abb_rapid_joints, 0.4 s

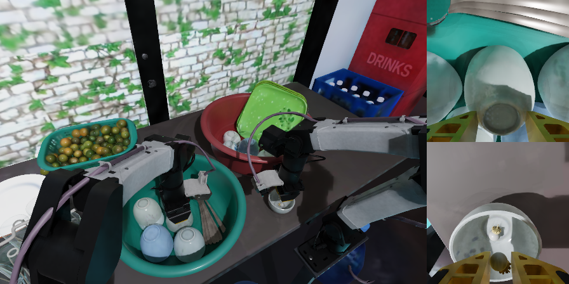R joints 15 70 41 -59 0 -58, 172 -263 66, 1 1 -100, 95 -30 1, 15. L joints -45 117 91 -65 0 50, 270 40 70, -1 1 -100, -100 9 1, 37. Camera -87 117 651, 65 -36 -67, -48 -88 0
T_ROB_R: MoveAbsJ [14.8,70.5,40.6,-59.5,0.1,-57.5], vmax, fine, tool0;
T_ROB_R: g_MoveTo 14.6;
T_ROB_L: MoveAbsJ [-45.2,116.6,90.6,-65.1,0.4,50.1], vmax, fine, tool0;
T_ROB_L: g_MoveTo 37.3;

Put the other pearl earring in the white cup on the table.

T_ROB_R: MoveAbsJ [15.1,73.2,37.5,-55.2,0.1,-57.2], vmax, fine, tool0;
T_ROB_R: g_MoveTo 10.3;
T_ROB_L: g_MoveTo 0.0;
